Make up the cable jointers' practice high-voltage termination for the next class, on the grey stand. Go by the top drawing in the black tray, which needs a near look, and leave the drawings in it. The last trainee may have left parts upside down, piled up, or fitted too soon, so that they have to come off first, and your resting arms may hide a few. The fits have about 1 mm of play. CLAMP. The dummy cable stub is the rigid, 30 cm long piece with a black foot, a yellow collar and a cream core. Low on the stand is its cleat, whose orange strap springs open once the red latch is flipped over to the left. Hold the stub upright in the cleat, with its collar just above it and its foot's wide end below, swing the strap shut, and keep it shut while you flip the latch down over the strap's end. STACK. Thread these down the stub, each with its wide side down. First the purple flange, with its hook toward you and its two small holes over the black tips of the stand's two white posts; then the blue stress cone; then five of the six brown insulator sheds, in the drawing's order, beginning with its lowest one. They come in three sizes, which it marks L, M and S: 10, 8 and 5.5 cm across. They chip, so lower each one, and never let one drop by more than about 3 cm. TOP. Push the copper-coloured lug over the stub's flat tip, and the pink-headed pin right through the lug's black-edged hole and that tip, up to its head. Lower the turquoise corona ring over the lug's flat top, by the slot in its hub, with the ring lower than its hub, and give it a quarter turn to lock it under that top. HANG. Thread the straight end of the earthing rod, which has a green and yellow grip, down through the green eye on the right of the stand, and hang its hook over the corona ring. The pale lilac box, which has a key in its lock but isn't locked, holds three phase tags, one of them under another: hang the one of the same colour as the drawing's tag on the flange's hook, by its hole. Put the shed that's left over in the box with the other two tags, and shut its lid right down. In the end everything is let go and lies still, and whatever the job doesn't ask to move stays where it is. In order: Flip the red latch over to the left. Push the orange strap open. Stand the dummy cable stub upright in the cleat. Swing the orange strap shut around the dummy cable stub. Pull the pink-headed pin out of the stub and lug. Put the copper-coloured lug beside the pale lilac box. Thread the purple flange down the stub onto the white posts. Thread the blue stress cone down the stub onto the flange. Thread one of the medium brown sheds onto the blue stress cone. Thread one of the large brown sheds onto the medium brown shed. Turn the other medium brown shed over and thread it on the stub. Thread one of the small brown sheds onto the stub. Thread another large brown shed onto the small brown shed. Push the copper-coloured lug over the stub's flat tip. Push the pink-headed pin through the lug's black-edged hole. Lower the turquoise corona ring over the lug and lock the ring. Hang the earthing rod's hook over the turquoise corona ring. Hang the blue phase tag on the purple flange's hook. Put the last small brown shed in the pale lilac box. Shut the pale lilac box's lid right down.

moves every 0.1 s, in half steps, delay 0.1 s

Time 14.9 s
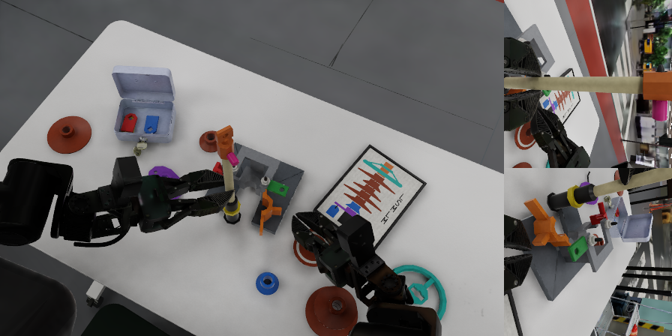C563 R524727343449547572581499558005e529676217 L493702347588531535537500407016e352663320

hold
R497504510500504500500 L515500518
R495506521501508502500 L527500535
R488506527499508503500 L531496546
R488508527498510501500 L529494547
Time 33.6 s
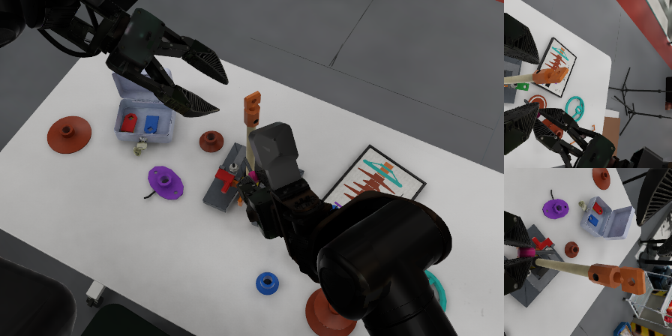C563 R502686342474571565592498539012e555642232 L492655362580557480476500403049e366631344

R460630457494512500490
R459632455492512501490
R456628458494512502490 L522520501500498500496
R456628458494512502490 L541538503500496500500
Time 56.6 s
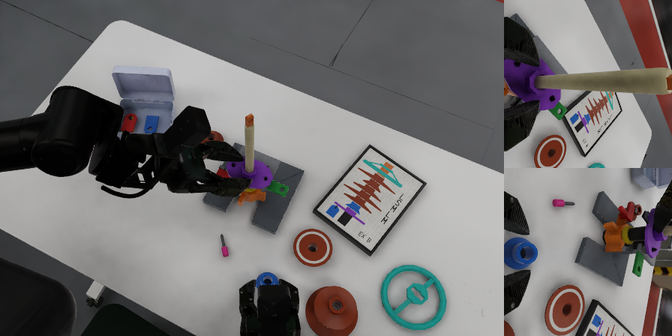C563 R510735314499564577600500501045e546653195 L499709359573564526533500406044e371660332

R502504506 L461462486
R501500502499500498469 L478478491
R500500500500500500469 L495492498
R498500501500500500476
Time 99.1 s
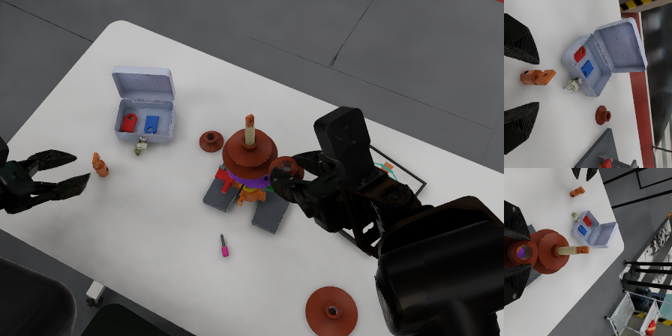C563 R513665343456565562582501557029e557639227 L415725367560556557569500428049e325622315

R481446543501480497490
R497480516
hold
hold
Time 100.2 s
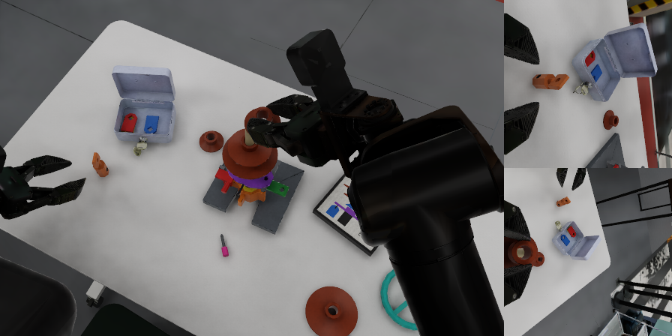C563 R504656357449565557575500567029e553634247 L414726366558557557570500429049e324623314

R481518524
R494526506
R503530501
R504530499
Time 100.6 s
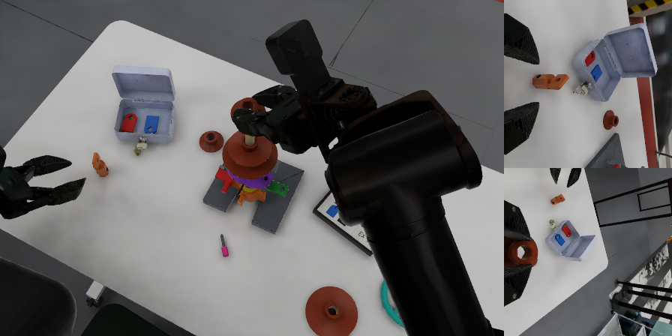C563 R500659362449564557574500567030e551635252 L414726367558557557570500429049e324623314

R504518499
R502508499
hold
hold
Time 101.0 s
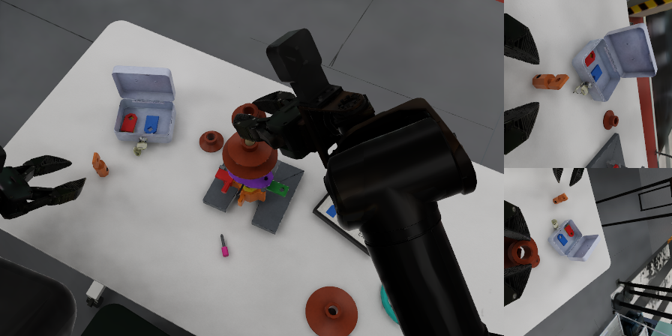C563 R500662362449565557575500567030e551637251 L414726367558557557570500429049e324623314

R502514499
R502528499
R501540497
R501540497
R501548497
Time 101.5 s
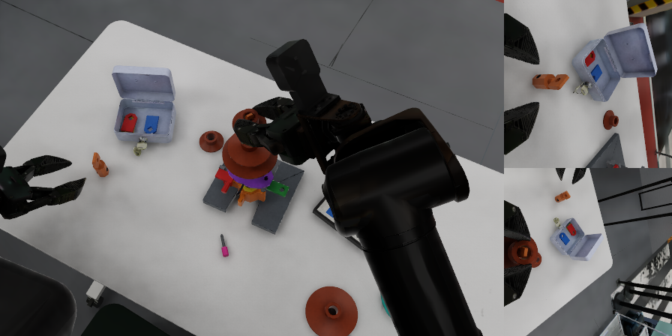C563 R500667362449564557575500567030e550639249 L414726367558557557570500429049e324623314

R501556497
R501550496
R501536497
R502516499
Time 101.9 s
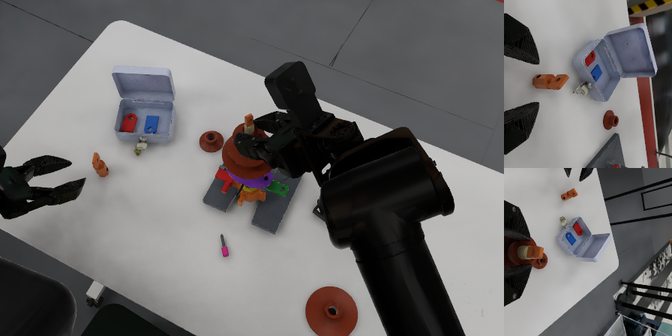C563 R500677362449564557574500567030e550643247 L414726367558557557570500429049e324623314

R502506499
hold
hold
R502500499500502500516
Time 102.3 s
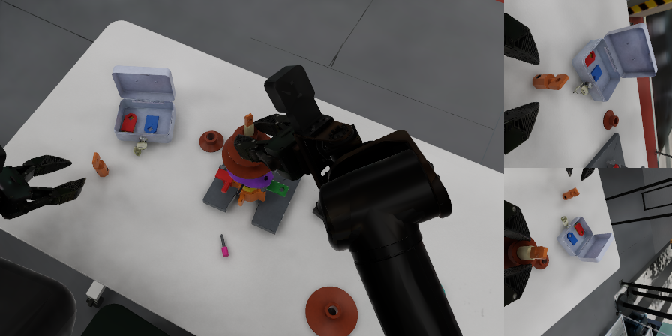C563 R500678361449565557575500567030e550644247 L414726367558557557570500429049e324623314

R502500499500502500516
R499500498500500500513
R502500499500500500506
hold
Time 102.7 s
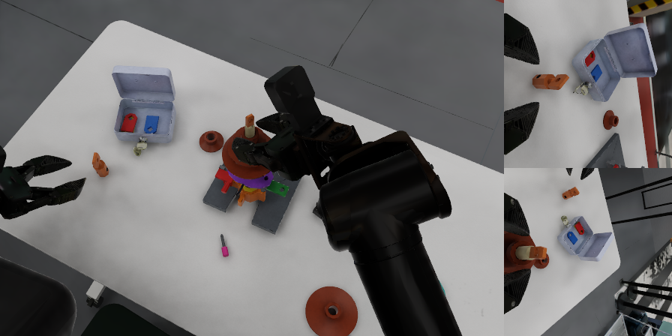C563 R500678361450565557575500566043e550644247 L414726367558557557570500429049e324623314

hold
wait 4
R518478479
R536458458500502500500
R552482435502516499500
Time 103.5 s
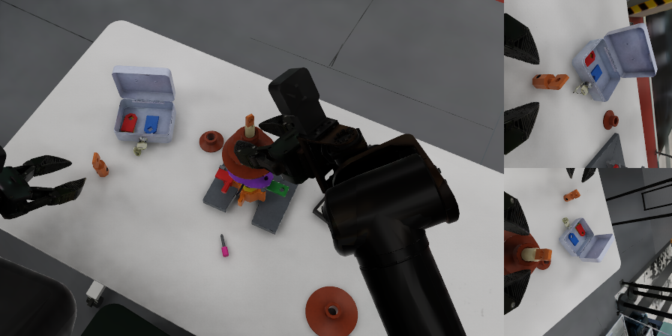C563 R502676358450565557575500566044e551643243 L414726367558557557570500429049e324623314

R550518419502526499500
R545562404496532501500
R543576404498534501500
R540586403498536501505
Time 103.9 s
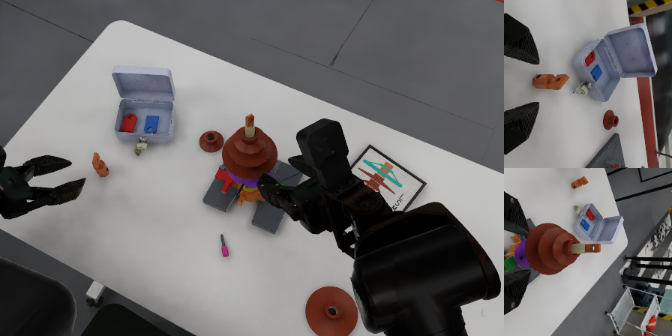C563 R513680343463564567587499549044e554645223 L414726367558557557570500429049e324623314

R540588401498538501505
R537590400497536503505
R536594396494536502500e478462383
R538596396494538502500e480450399
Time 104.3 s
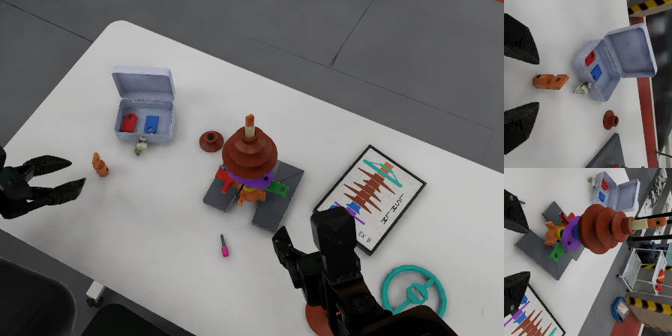C563 R523696324483563576597498523049e552642196 L414726367558557557570500429049e324623314

R533594395497536503500
R536598392494536502500
R534600391492538503500
R534594397495538504506
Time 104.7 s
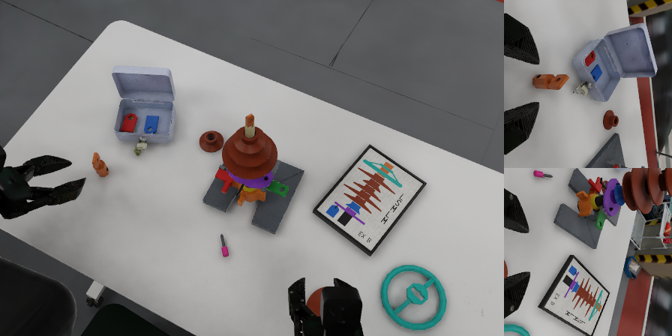C563 R533715303508563577600499491050e546634179 L414726367558557557570500429049e324623314

R535588401497536503506e431536431
R521554438497522503505e455526456
R505520477499508503500
hold
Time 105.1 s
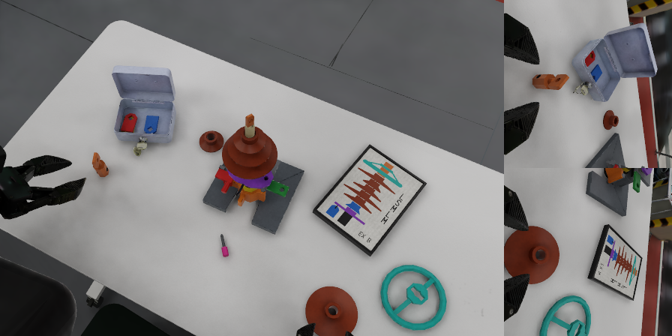C563 R538726290519564574597500476055e539638170 L414726367558557557570500429049e324623314

hold
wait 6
R506520517500500500495
R513542536498500501495
R515542542500500500493
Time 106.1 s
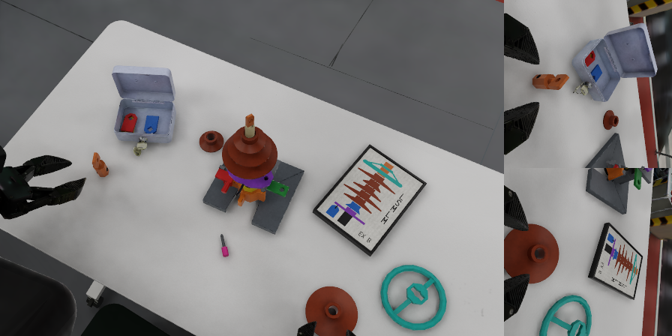C563 R539729292519565574597500475054e538641171 L414726367558557557570500429049e324623314

R513532544502500499495
R510528535
R509520531
R504510518
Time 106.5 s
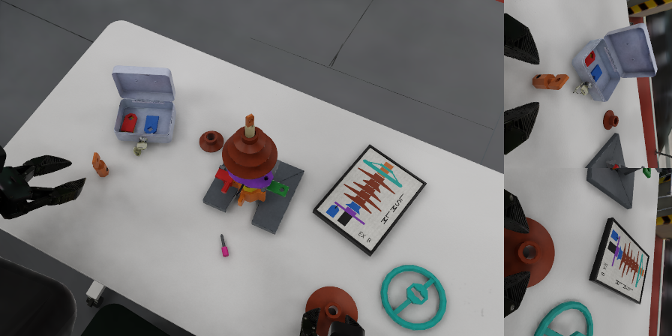C563 R541736299519564574597500475048e536652176 L414726367558557557570500429049e324623314

R501504508
R501500502500498500469
R500500500500500500468
R502500499499500498476
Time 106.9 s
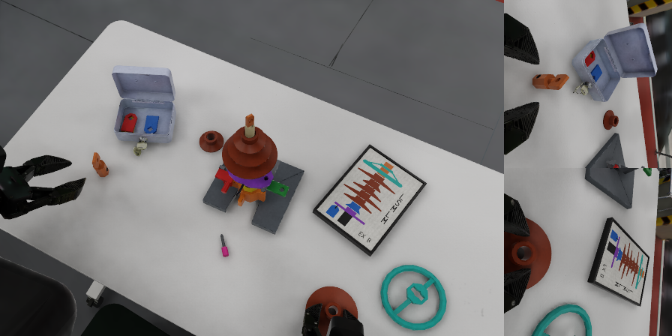C563 R541737301519564574597500475035e535654177 L414726367558557557570500429049e324623314

R502500499500500500488
R500500500500500500488
R500500500500500500488
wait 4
R499466503
R498432505500498500490
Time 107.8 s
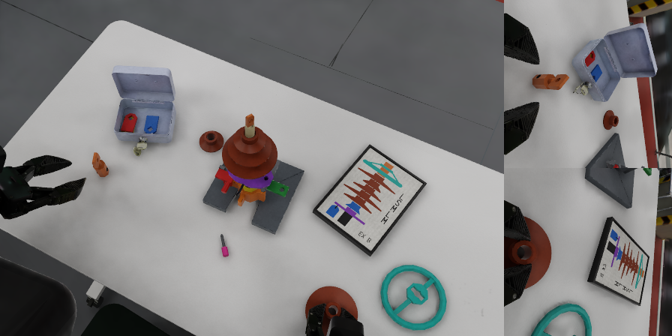C563 R541737301519565574597500475030e536652177 L414726367558557557570500429049e324623314

R492402524502486499490
R484398533501478497490
R474392552503470497490
R463392564502462499490
